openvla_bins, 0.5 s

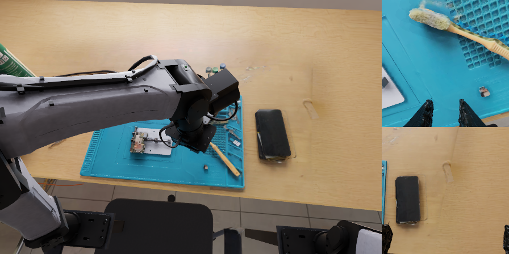R 368 -89 307, 5 -4 100, 100 6 -4, 94. L 5 45 524, 6 42 90, 88 40 -24, 25. Camera 557, -3 -44 -90

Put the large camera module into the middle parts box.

128 128 128 128 128 128 255 146 145 128 128 120 105 69
